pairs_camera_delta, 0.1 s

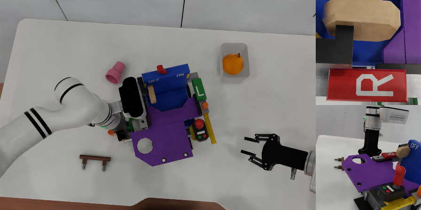R 229 104 755, -78 -17 61, 28 -96 8, 29. L -93 67 878, 20 25 95, 24 92 -29, 18. Camera 920, 0 -30 -95

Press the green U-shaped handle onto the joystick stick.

R: position x=-39 y=-14 z=-24 rotation rx=+11.8 ry=+0.1 rz=-19.3 grip=+1 | L: position x=-25 y=-2 z=-20 rotation rx=+0.2 ry=+0.0 rz=+0.1 grip=-18
